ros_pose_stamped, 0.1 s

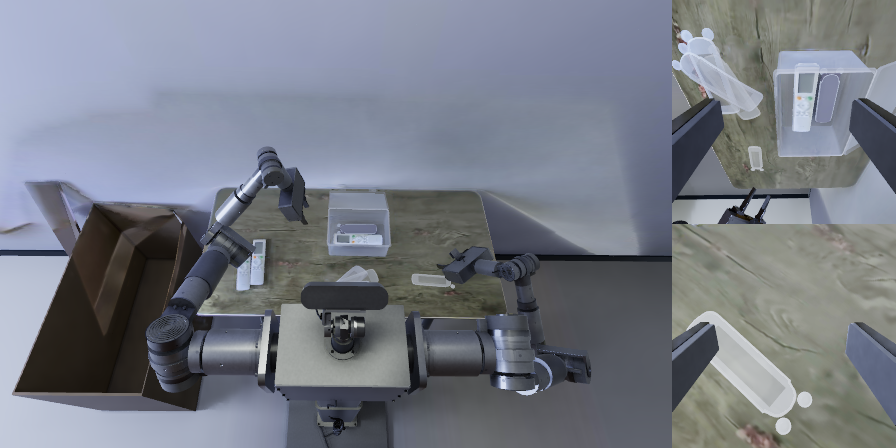R 403 -396 125, 50 33 -80, 60 -80 5, 64. L 498 120 295, -1 -29 -96, 100 -3 0, 61. Camera -195 18 1370, 52 0 -86, 0 -100 1
right_pose: {position: {x: 0.4032, y: -0.3959, z: 0.1254}, orientation: {x: -0.897, y: -0.310, z: -0.304, w: 0.079}}
right_gripper: {position: 0.0642}
left_pose: {position: {x: 0.4983, y: 0.1200, z: 0.2952}, orientation: {x: 0.710, y: 0.688, z: -0.107, w: 0.103}}
left_gripper: {position: 0.0613}

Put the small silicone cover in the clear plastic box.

right_pose: {position: {x: 0.4030, y: -0.3950, z: 0.1223}, orientation: {x: -0.897, y: -0.315, z: -0.299, w: 0.078}}
left_pose: {position: {x: 0.4984, y: 0.1200, z: 0.2955}, orientation: {x: 0.710, y: 0.689, z: -0.107, w: 0.104}}
